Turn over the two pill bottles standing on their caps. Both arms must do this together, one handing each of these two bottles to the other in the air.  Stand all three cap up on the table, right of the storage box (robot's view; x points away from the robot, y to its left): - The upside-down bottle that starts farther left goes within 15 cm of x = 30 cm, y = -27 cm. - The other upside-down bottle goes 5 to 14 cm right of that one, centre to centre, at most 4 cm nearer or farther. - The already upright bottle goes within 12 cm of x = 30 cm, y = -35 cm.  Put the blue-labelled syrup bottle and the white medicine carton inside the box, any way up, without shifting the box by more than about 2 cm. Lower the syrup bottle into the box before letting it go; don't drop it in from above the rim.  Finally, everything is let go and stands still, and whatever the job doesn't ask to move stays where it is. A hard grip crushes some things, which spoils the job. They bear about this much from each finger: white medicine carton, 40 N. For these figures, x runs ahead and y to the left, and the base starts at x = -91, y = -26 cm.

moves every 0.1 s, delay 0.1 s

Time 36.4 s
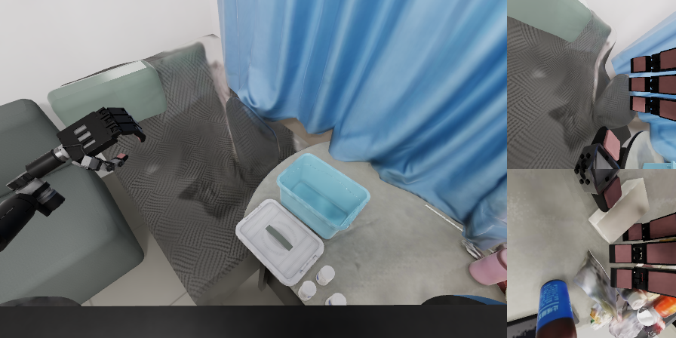C553 R663727263534570562588500452029e636649198 L392663396586551491480517404069e351631288 E500552

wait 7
R496480504499497501500
R493460508499493502500
R489463513499487503500
R485472516498484503500
R483475516497483503500
R483475517497483503500
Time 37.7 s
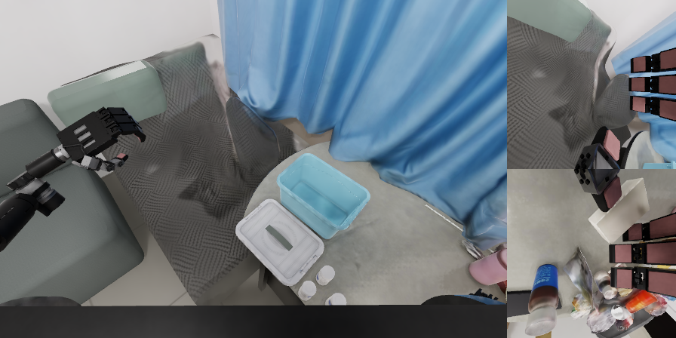C553 R656710270515575565597502475029e645643192 L392663396586551491480517404069e351631288 E500552

R484475517497483503500
R484475517497482503500
R491486510499490502500
R499497502
hold
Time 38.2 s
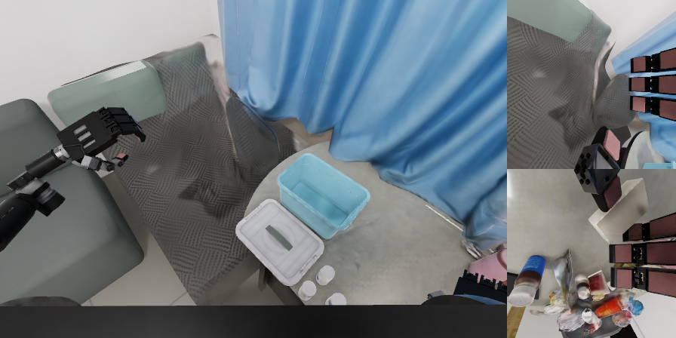C553 R650700276498577564600506496029e655638190 L392663396586551491480517404069e351631288 E500552

hold
R499500503e500501501
R496499510502498501500e500502503
R492499521504495502500e501503505
R488498530506493502500e500506509
R484496539508492502500e500508513
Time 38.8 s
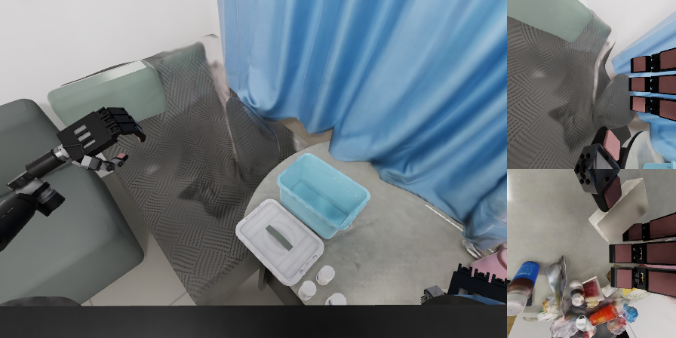C553 R646700284492573568600508503029e655639192 L392663396586551491480517404069e351631288 E500552

R479494547509489503500e500510516
R474491553510487504500e500510518
R469488558511486504500e499511521
R464485561512484504500e499512524
R459482562512482504500e500511526
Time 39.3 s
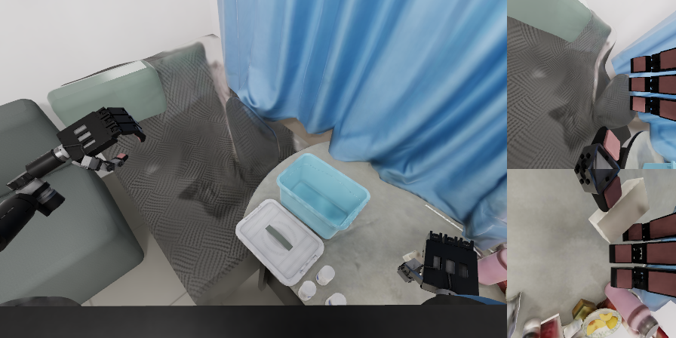C553 R629694313468557575594513531029e655644202 L392663396586551491480517404069e351631288 E500552

R454480561511481504500e500511528
R450477559511479504500e500511531
R446475555511478503500e500510532
R444475550509477502500e500509534
R442476545508476502500e500507536
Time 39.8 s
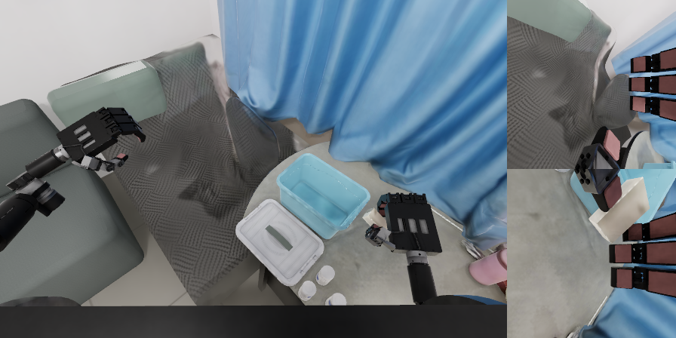C552 R599678342435540564573510568029e653645217 L390658396586551490479517404069e349626288 E500552

R443476540507476501500e500506537
R444479533505476500500e500504538
R446482527504476499500e500502539
R450485521502476497500e500500539
R456489516500477496500e500499539
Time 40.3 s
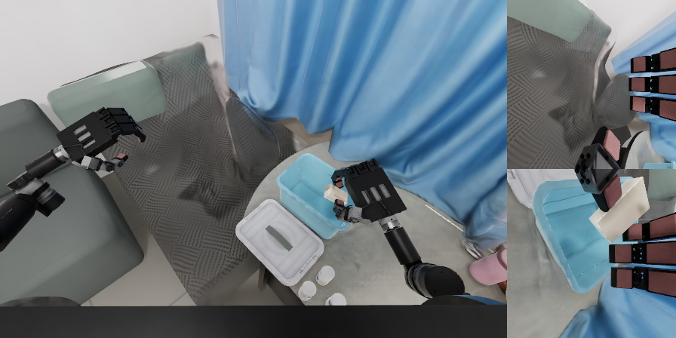C552 R568668357412536530534504594029e652647237 L390658396586551490479517404069e349626288 E500552

R462492512499478495500e500497538
R468496509498479493500e500495538
R475500506496481492500e500493537
R483503505496483490500e499492534
R486498501493484493500e500490535
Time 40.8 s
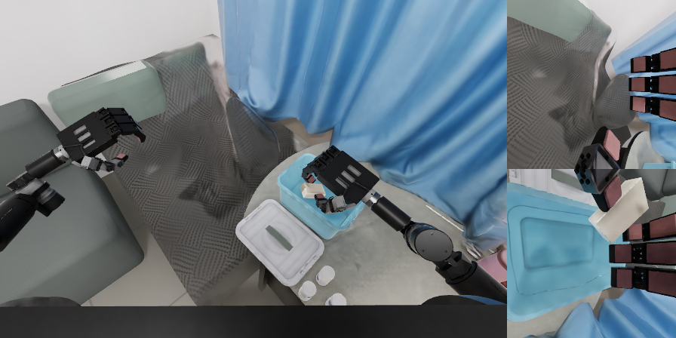C552 R552667360412548493497509599029e652644256 L390658396586551490479517404069e349626288 E500552

R496503503493486490500e501489534
R502505503493488489500e500488532
R506504502493490489500e500488529
R510504502493492489500e500488526
R512502502493494490500e500488524
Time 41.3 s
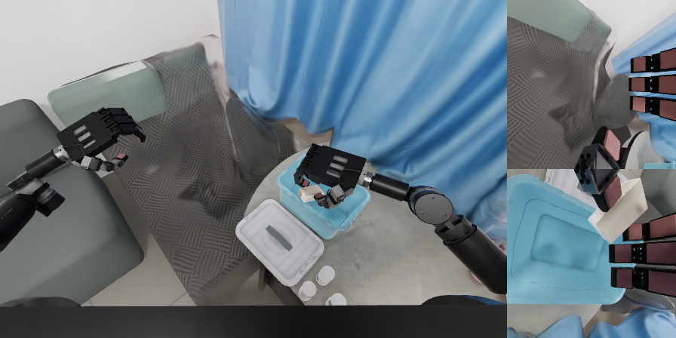C552 R553671360428561467479527594029e652638272 L390658396586551490479517404069e349626288 E500552

R514501502494495491500e500488521
R515500502494496491500e500489519
R514500502494497492500e500490517
R512499502496498494500e500491513
R511499501497498495500e500493510
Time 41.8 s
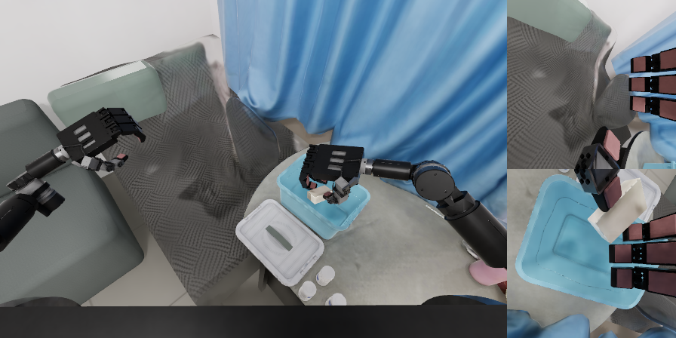C552 R560671361440566455478541589029e652633282 L390658396586551490479517404069e349626288 E500552

R509499501498499496500e500495507
R504498501e499497504
R501499501e499499502
hold
hold
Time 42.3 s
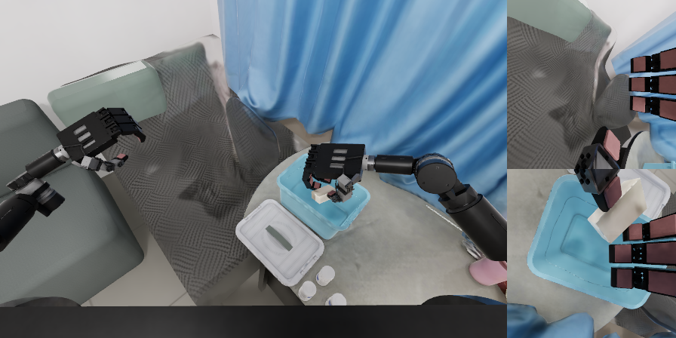C552 R563671361443567453478543588029e652631284 L390658396586551490479517404069e349626288 E500552

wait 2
R501503501499500500500e498500502
R503512504e496502501
R505522508499499499500e493504500
R506531509e489506500
R506538509499499501500e487508498
R507544506e486509498
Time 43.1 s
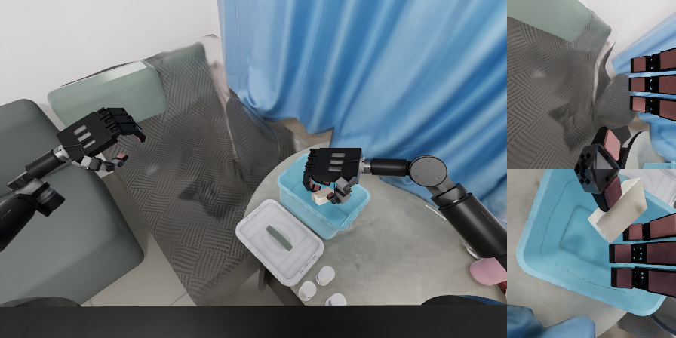C552 R566684365445568451477544587029e648633284 L390658396586551490479517404069e349626288 E500552

R507548504e485509498
R507548502e484508498
R506547499e484508498
R505542497499501502500e485507498
R504536495e488506498
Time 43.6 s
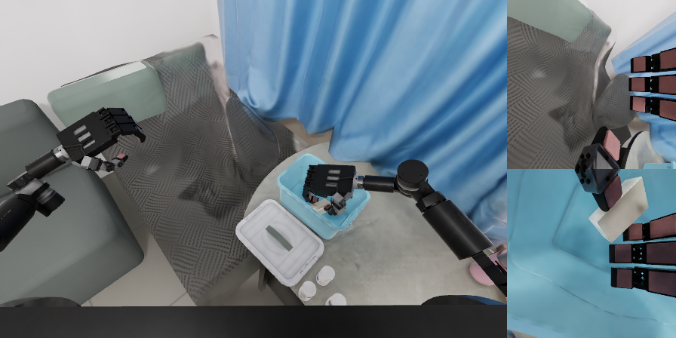C552 R570708367444567451476543587029e641637283 L390658395586551490479517404069e349626288 E500552

R503527495e491504498
R502516497e495503498
R500506499e498502498
hold
hold
